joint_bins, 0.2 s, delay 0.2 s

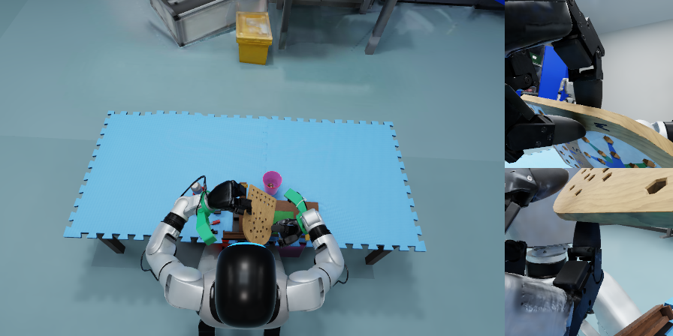R joints -29 -37 34 20 30 73 71, 217 -70 167, -44 67 60, 13 70 -70, 28, tips 6 69 126, 3 105 119, -42 46 51. L joints -37 39 -34 16 25 -61 20, 247 -6 238, -7 -78 -62, 16 61 -78, 8, tips -3 -82 125, -4 -97 120, -46 -48 60. Camera -132 -2 1105, 52 -1 -85, 1 -100 2

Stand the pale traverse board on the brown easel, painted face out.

131 113 134 122 124 123 134 93 128 128 128 128 128 128 128 128 128 134 128 128 135 108 136 128 0 128 128 128 128 128 128 128 128 128
